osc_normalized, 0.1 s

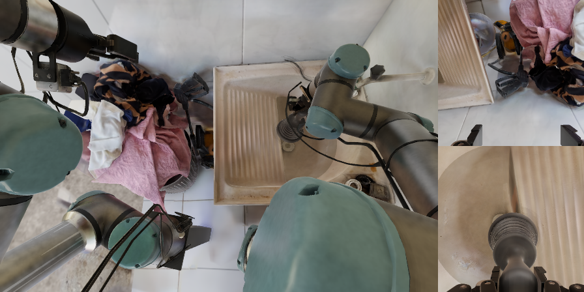R 491 -172 89, 16 7 -99, -1 100 7, 41. L 372 293 427, 49 -1 -87, -1 100 -2, 88. Camera 79 -16 769, 34 15 -93, 18 -98 -9

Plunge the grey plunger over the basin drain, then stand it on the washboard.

[-0.021, 0.095, -0.021, 0.077, 0.008, 0.000, 0.99, 0.000, 0.000, 0.000, 0.000, 0.000, 0.000, -1.00]
